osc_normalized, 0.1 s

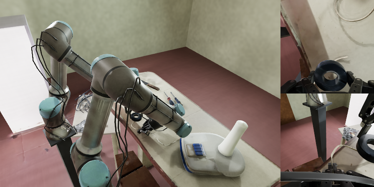R 392 -64 24, -46 55 -70, 76 64 0, 4. L 439 32 54, -10 -24 -96, 92 -39 0, 73. Camera -110 -687 914, 51 62 -60, 78 -63 0

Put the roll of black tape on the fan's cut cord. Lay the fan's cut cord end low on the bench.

[0.001, 0.000, 0.002, 0.000, 0.000, 0.000, 0.99, 0.001, -0.001, -0.035, 0.000, 0.000, 0.000, 0.24]
